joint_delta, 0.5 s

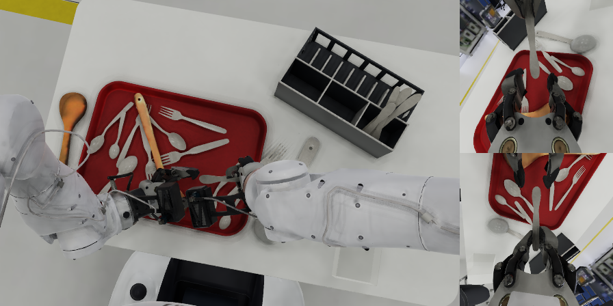R joints 20 -74 -46 -112 -31 -4 33, 322 -11 159, 16 30 -94, 87 41 28, 12. L joints 7 -79 82 -98 -14 47 68, 298 79 98, 53 -76 -37, -83 -39 -39, 44. Camera 227 -11 998, 16 4 -99, 22 -98 0

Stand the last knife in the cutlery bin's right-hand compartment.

R554523471511475414491488 L480541529454511511527501
